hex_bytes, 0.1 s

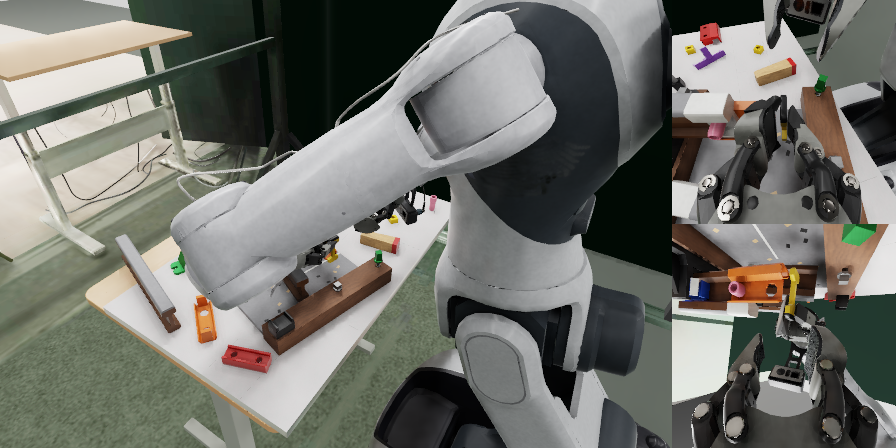R 42 543 739, -73 65 -22, 37 11 -92, 44. L -11 583 712, 74 27 62, 64 0 -77, 6. Camera 698, 0 60 80, 100 0 0

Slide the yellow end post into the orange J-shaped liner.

80A8138087F87FB803A068087FF80B800800800FFF
